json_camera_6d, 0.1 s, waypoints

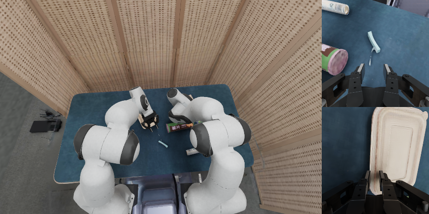R 182 27 1183, 35 34 87, 87 -48 -16, 16. L -50 153 1069, 35 82 46, -85 48 -22, 36. Camera 1108, 0 -47 -88
{"right": {"position": [0.182, 0.027, 1.183], "rotation": [-0.361, -0.809, 0.463, 0.865, -0.476, -0.157], "gripper": 0.016}, "left": {"position": [-0.050, 0.153, 1.069], "rotation": [0.398, 0.315, -0.862, -0.849, 0.482, -0.216], "gripper": 0.036}}

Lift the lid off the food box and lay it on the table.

{"right": {"position": [0.183, 0.027, 1.196], "rotation": [-0.367, -0.822, 0.435, 0.865, -0.473, -0.166], "gripper": 0.000}, "left": {"position": [-0.041, 0.152, 1.090], "rotation": [0.392, 0.358, -0.847, -0.873, 0.434, -0.221], "gripper": 0.036}}
